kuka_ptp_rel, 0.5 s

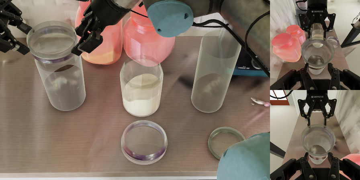R joints 108 -56 63 -111 -54 113, 644 139 230, -1 62 -79, 100 0 -1, 61. L joints 82 -70 82 -108 -128 -100, 642 261 236, 0 -62 -78, -100 0 0, 60. Camera 12 0 861, 61 0 -79, -1 -100 -1

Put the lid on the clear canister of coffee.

R: PTP_REL {A1 -0.09, A2 0.69, A3 -1.19, A4 0.57, A5 0.02, A6 -0.11}
R: GRIP(60.5)
L: PTP_REL {A1 0.10, A2 0.66, A3 -1.00, A4 0.42, A5 -0.01, A6 0.13}
L: GRIP(59.6)
